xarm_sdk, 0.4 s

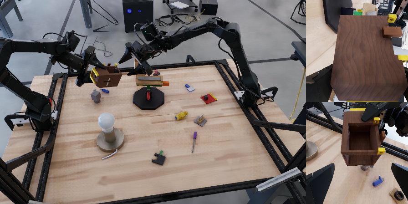R 148 98 183, -30 87 -38, 90 40 20, 79. L 112 204 183, -32 -86 -40, -3 -42 91, 72. Camera -659 95 726, 72 -11 -69, -15 -99 0
right.set_servo_cartesian([148.1, 98.0, 182.8, 152.7, -64.5, 138.9])
right.set_gripper_position(844)
left.set_servo_cartesian([112.1, 204.4, 183.1, 114.0, 6.2, -17.4])
left.set_gripper_position(766)

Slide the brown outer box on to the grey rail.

right.set_servo_cartesian([141.7, 116.0, 174.7, 152.7, -64.5, 138.8])
right.set_gripper_position(849)
left.set_servo_cartesian([112.3, 204.4, 183.4, 114.0, 6.2, -17.4])
left.set_gripper_position(330)
